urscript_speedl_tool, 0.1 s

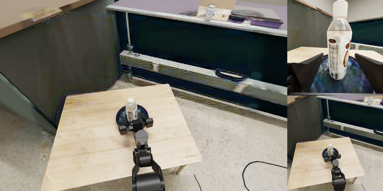R -48 631 391, -30 0 95, 95 -1 30, 86. Camera 738, 2 76 65, 100 -2 0

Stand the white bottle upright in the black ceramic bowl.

speedl(in_tool([0.029, 0.001, -0.148, 0.00, 0.00, 0.00]), a=5)
rq_move(1)
